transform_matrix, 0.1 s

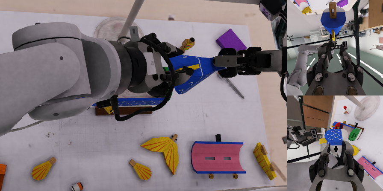R 370 -128 297, 18 83 -53, 27 -56 -78, 37. L 344 -17 353, 25 -84 -48, 97 19 17, 21. Camera 147 199 852, 26 -28 -92, -8 -96 27
right matrix: 0.945 0.270 0.182 0.370 0.000 -0.558 0.830 -0.128 0.326 -0.785 -0.527 0.297; gripper: 0.037
left matrix: 0.053 0.967 0.249 0.344 0.511 0.188 -0.839 -0.017 -0.858 0.171 -0.484 0.353; gripper: 0.021

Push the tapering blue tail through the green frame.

right matrix: 0.951 0.251 0.181 0.373 -0.032 -0.503 0.864 -0.121 0.308 -0.827 -0.470 0.299; gripper: 0.000
left matrix: 0.053 0.967 0.249 0.344 0.512 0.187 -0.838 -0.017 -0.857 0.172 -0.486 0.353; gripper: 0.022
